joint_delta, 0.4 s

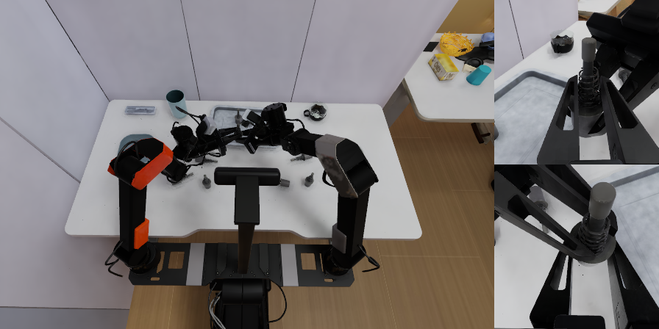R joints 36 111 -74 -4 23 -19, 365 12 134, 36 77 -53, 90 -43 0, 26. L joints -31 114 -39 -81 -36 0, 363 13 166, 41 -91 1, -91 -41 0, 17. Camera -163 -8 873, 49 -1 -87, 1 -100 2

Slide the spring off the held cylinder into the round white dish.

R500500501498501500488 L499497498508505505490
